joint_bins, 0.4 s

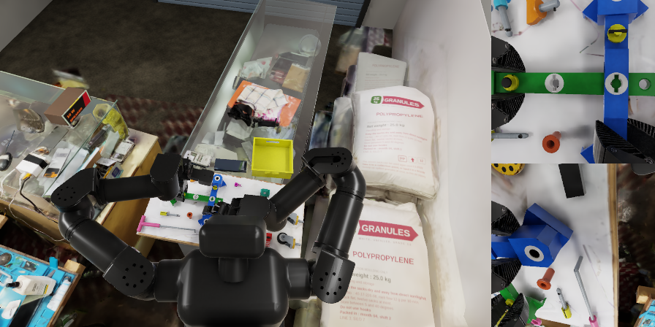R joints -116 -23 121 -150 -7 51 20, 302 98 34, 34 55 -76, 12 78 62, 26. L joints -98 56 -98 -135 1 69 -85, 378 208 39, 1 6 -100, -98 18 0, 24. Camera -159 -7 1091, 55 -3 -84, -2 -100 3

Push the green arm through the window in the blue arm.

128 128 128 128 128 128 128 0 132 103 132 126 130 155 129 0
